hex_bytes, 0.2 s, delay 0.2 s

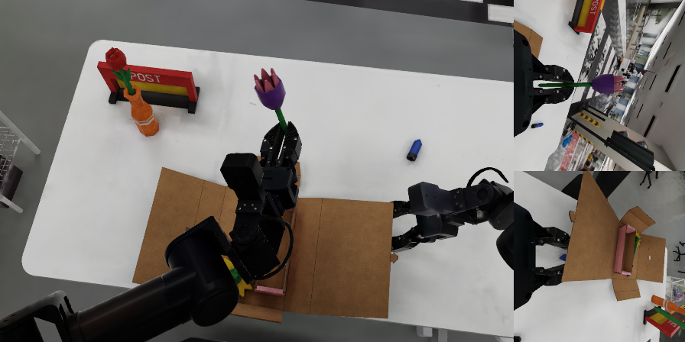R 256 895 223, -58 81 -2, -3 0 100, 35. L 52 713 362, 24 27 93, 92 -37 -13, 10. Camera 926, 0 93 37, 100 0 0

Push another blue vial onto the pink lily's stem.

8017FF8027F37FF7F3FFF800800800800800800FFF
